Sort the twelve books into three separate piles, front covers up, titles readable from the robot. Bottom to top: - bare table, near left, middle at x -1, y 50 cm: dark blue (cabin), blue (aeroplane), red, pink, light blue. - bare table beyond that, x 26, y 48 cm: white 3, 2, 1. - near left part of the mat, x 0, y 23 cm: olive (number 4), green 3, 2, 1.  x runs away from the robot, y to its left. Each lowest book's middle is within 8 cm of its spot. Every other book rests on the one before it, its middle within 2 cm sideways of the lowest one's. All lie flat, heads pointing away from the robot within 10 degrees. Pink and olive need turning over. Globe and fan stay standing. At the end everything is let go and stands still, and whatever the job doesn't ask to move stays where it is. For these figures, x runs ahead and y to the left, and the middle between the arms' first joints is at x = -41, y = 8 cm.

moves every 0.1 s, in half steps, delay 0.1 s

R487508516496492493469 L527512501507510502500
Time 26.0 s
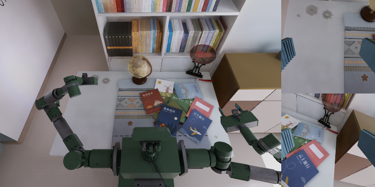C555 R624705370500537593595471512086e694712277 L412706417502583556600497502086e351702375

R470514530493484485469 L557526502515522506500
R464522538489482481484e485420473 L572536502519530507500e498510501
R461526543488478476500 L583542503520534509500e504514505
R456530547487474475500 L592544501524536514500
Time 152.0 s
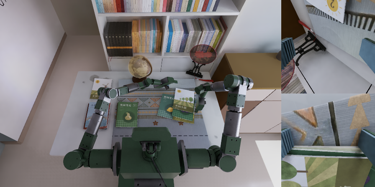C555 R610793419500600500479500402086e619652372 L564771465573558537433573517086e450696390

R464502507
R480502504
R496500501
R506492498
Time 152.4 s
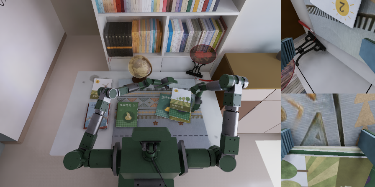C555 R604793421500600500479500402086e615652373 L564771465573558537433573517086e450696390

R515484496
R510460499501502502500
R501440504500504503500
R495452512495518512500
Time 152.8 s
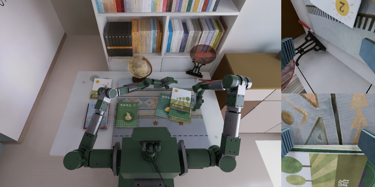C555 R605788420499600499478499403086e618650371 L564771465573558537433573517086e450696390

R491472520490534522500e543512498
R491482523486542527493e546524506
R489488525487544529493
R489490525487546529493 L522504492
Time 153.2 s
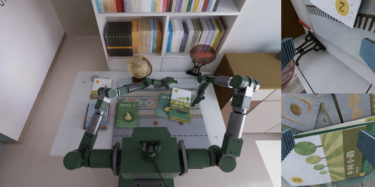C555 R603781425482598495455487412082e627652369 L564771465573558537433573517086e451697390

R489488525486546530494 L541508487e531520490
R489488527486544530493 L529524488e517532499
R489488527486544530495 L510544494
R491488526486544530494 L503530497
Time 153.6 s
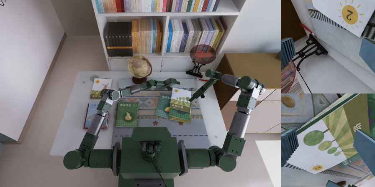C555 R601778431459591496433466434074e639659370 L570774463573558537434573516086e454701389

R491488526485544528495e533524499 L500508500
R489488527486546527493e529522497
R490488529487546529494
R492488528486544530492
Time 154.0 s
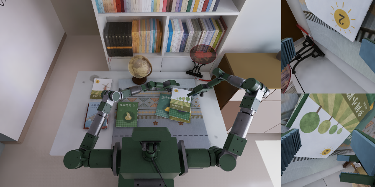C555 R598775437439579504425445464066e647664369 L569777463573558537434573516086e454704389

R492492525485544528493
R492492528487546529493
R493494529487546529495
R492502525486544527500e528522490
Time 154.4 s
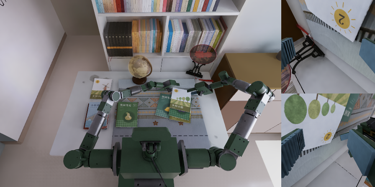C555 R596773443427566521432426496057e656670366 L569777463573558537434573516086e454704389

R494508524486542527500e529524491
R496520517490534522500
R498530510493524516500
R500518503496512508500
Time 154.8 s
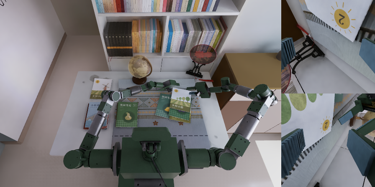C555 R595775448424554536449416520056e662675364 L569777463573558537434573516086e454704389

R500506500
hold
hold
hold
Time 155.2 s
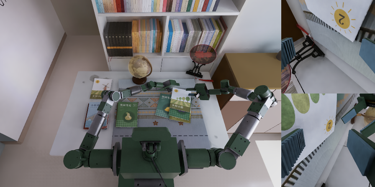C555 R595778447424553538452415523056e664678365 L569777463573558537434573516086e454704389

R500508497 L503518497497502500500
R499516493 L506538495496506501500
R498520491 L505534496
R498520491498498501500 L503524495
R499510496498498501530 L503510497
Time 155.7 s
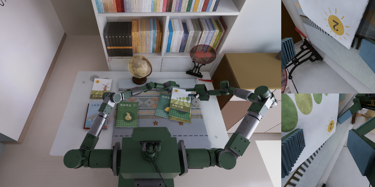C555 R594780446424553538452415522056e664680365 L570782462573559534434573516086e455709389

R499504498500500500530
R500500500500500500515
hold
hold
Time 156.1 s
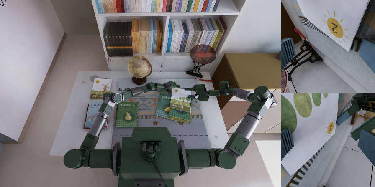C555 R593780447423552538453415522086e665681365 L571783462573559534434573517086e455709389

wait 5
R500504500 L500504500
R500506500 L498508501
L500506500
hold
hold
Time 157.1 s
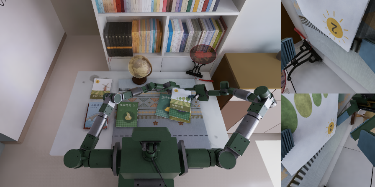C555 R594780447423552538454414523086e665681365 L571784462574559534434573516086e455710389

hold
R500504500
R500508500
R501506502
R503506500
hold
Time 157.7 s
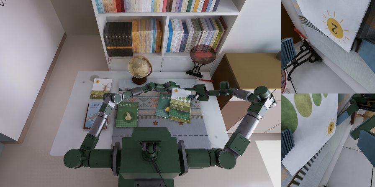C555 R594780447423551538454414523085e665681365 L571784462574558534434573516086e456710389

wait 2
L503498500
L515500496
L523502494
L523500494
L519500495
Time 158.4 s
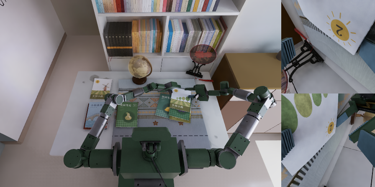C555 R594780447423551538454414523085e665681365 L574784462573558535434573517086e458711388

R500500500 L500500500500500500500
L500500500
L501502494
L496500498
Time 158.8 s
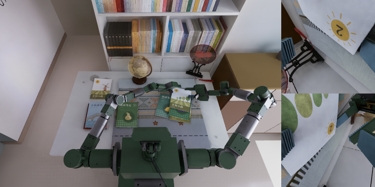C555 R594780447423551538454414523085e665681365 L574783463573558536433572518087e459711388

Le497500503
hold
hold
hold
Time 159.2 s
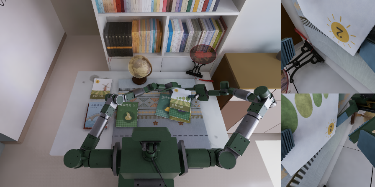C555 R594780447423551538454414522085e665681365 L574784462573558536433572518087e459711388

L500502497496500498500
R500506500 L502504496493500498500
R500504500 L500502497496500495500
L500498497498500491500
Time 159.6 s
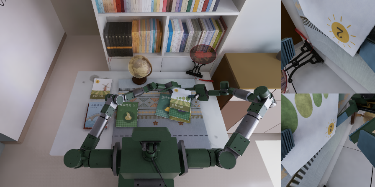C555 R594780447423551538454414522085e665681365 L574783462574558534434574516087e458712388

L498496501497500490500
L498496501496500493500
L497496500498500491500
L499494498498500488500e469528513
